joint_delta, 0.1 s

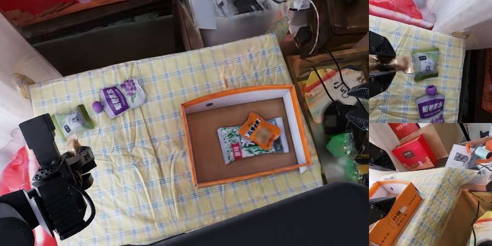R joints 68 -67 -23 -103 -160 33 0, 260 -338 145, 55 59 -59, -74 0 -68, 45. L joints 10 53 -30 -126 90 29 64, 297 226 82, 41 4 -91, 14 -99 1, 28. Camera 154 28 935, 18 -4 -98, -23 -97 0

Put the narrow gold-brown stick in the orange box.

R500500500500500500500499 L499519513448540517492497
